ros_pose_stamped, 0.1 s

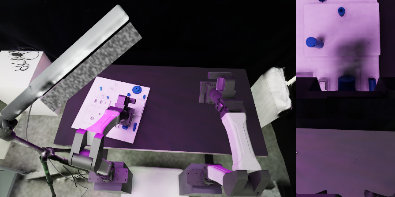R 343 -244 239, 75 2 -66, 2 -100 0, 73. L 275 184 31, 35 -9 -93, -25 -97 0, 30. Camera -105 27 998, 50 3 -87, 3 -100 -2
right_pose: {position: {x: 0.3433, y: -0.2435, z: 0.2386}, orientation: {x: -0.910, y: -0.009, z: -0.413, w: 0.005}}
right_gripper: {position: 0.0733}
left_pose: {position: {x: 0.2755, y: 0.1839, z: 0.0308}, orientation: {x: 0.975, y: -0.122, z: 0.184, w: 0.023}}
left_gripper: {position: 0.0305}

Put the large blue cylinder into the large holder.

right_pose: {position: {x: 0.3433, y: -0.2435, z: 0.2385}, orientation: {x: -0.911, y: -0.009, z: -0.413, w: 0.005}}
left_pose: {position: {x: 0.2825, y: 0.1845, z: 0.0600}, orientation: {x: 0.972, y: -0.122, z: 0.199, w: 0.024}}
left_gripper: {position: 0.0146}
